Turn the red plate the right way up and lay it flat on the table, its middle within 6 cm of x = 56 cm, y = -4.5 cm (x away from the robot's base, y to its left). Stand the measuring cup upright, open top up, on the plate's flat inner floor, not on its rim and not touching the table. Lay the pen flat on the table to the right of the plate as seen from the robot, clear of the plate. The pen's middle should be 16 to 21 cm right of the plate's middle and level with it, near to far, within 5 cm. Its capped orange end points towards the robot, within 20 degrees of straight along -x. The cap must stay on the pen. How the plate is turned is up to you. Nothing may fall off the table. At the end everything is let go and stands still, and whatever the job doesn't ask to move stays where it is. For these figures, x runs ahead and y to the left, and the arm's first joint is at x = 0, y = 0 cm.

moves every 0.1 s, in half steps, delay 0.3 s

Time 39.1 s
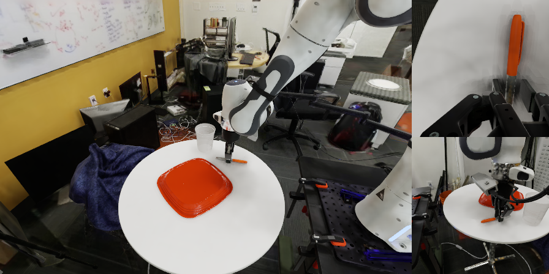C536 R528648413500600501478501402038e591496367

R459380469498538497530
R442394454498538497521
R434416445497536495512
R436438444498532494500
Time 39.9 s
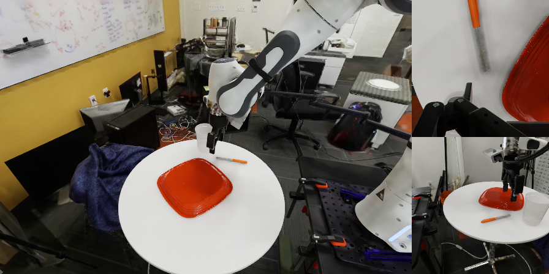C536 R512629408497600501457500410087e594491360

R418502472500530493500
R416508476499530491500
R413518487499532491500
R412526499499534491500
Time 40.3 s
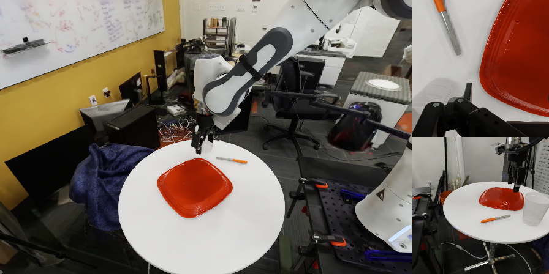C536 R500625402497600500446499416087e589494358

R423528509500532493500
R438540525500534493500
R453544535500532493500
R464542537500530493500
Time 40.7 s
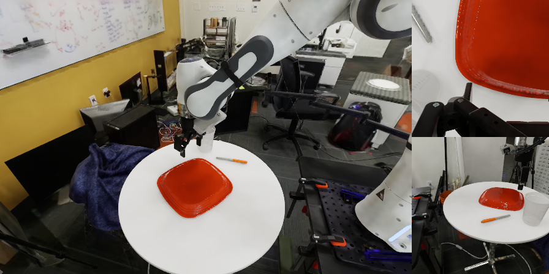C536 R485628400497600500434498425087e581502358

R476532529499524491500
R485528521499522491500
R493524514500520493500
R499522510500518493500
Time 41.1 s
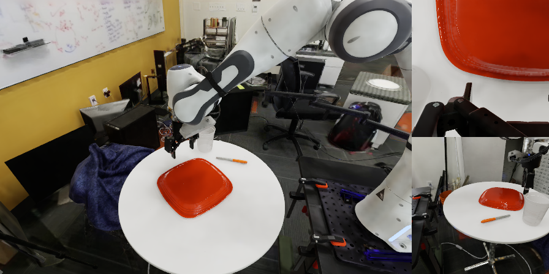C536 R478635405497600500425498434087e575511360

R503518508500516493500
R504514507498516494500
R503510505498514494500
R505510504498512494500
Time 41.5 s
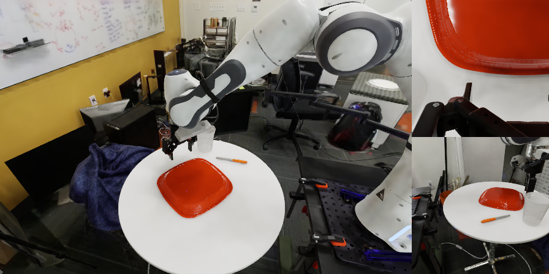C536 R477639407498600500421499438087e572516361

R506512501500510493500
R507510500501508494500
R507504500500506496500
R507500500500506496500
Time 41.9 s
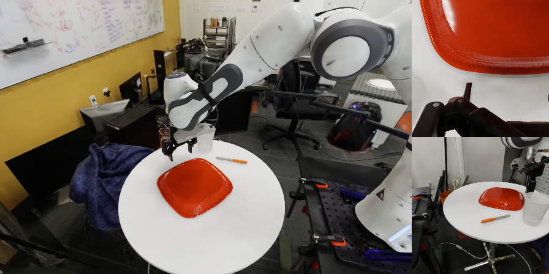C536 R476642408498600500419499441087e571518361

R504496500500506496500
R504494500500506496500
R506494501500506496500
R507494500500506496500
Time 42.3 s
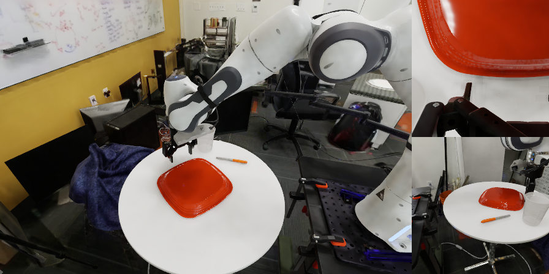C536 R476643408498600500419499442087e570519361

R507496500500506496500
R509496499500506496500
R509496499500506496500
R507496500500506496500
R507496500500506496500
R507494500500506496500
R507494500500506496500
R507514500500506496500
R509532499501506494500
R512536492501508494500
R514534484501510497500
R518520469502512499500
R524506452502514499500
